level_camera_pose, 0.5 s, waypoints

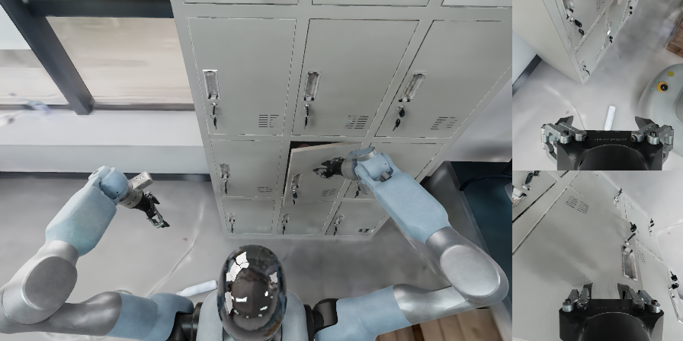R 244 926 648, -34 76 55, -79 8 -61, 43. L -334 988 477, 26 96 14, 50 -1 -86, 103. Camera 1778, 0 83 56, 100 0 0
R561732412466576555421508439043 L417747369526596514550499414103

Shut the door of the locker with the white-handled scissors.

R560728417470576558417509445044 L417747369526596514551499414103
